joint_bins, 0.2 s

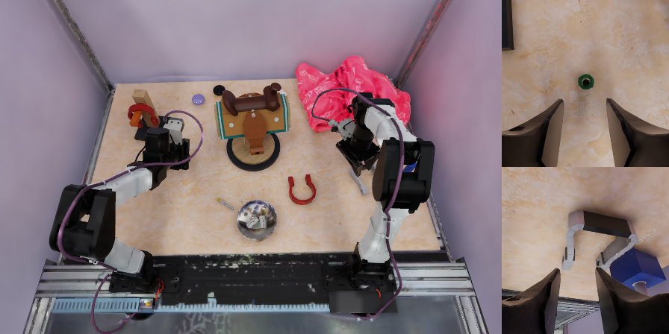R joints -3 110 84 -66 3 -34, 321 -351 68, -4 -5 -100, 51 -86 2, 40. L joints -11 87 41 7 0 0, 383 230 61, 76 -15 -63, -19 -98 0, 44. Camera -161 -26 951, 49 2 -87, 0 -100 -3

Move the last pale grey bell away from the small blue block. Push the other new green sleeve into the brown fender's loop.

129 131 123 136 129 128 112 128 143 131 140 128 128 123
